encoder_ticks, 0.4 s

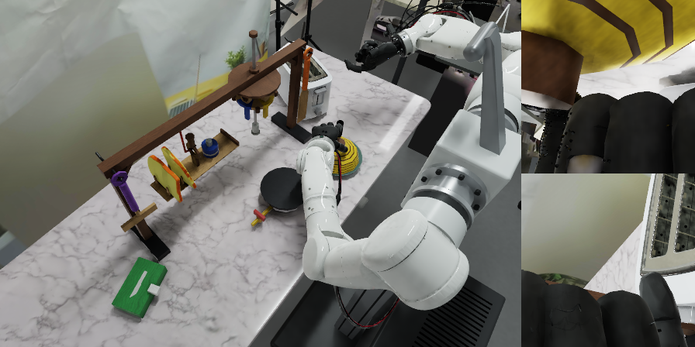R joints -96 -11 81 -67 -121 26 -69, 461 -504 249, 79 -9 -61, -13 -99 -3, 39, tips 11 -129 211, 27 -165 200, 12 -122 113, 25 -126 115, 25 -115 98. L joints 66 -94 -34 -67 65 -18 -12, 344 -268 87, -48 -52 -71, 74 -67 -1, 46, tips -24 138 195, -13 190 199, -8 130 109, -4 126 98, 9 126 85. Camera 41 551 1052, 36 -46 -81, -79 -61 0
957,1917,2973,1286,666,2341,1264,39,11,-129,211,27,-165,200,12,-122,113,25,-126,115,25,-115,98,2797,974,1656,1288,2787,1845,1912,46,-24,138,195,-13,190,199,-8,130,109,-4,126,98,9,126,85

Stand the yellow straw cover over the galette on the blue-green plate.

957,1917,2973,1286,666,2341,1264,42,12,-129,211,27,-165,199,12,-122,113,25,-126,115,25,-115,98,2808,1019,1623,1109,2738,1876,1769,50,-23,138,194,-13,190,199,-9,130,109,-4,126,98,9,126,85
